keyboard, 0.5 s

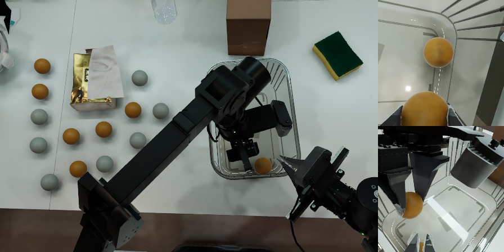R 127 710 113, -69 36 62, 66 -2 75, 6. L 51 746 149, 24 94 -25, 18 -30 -94, 32. Camera 845, -8 96 26, 100 8 0

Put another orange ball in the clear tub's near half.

R> x1 L> d2 f44 s3 k4 e1 j1 x11
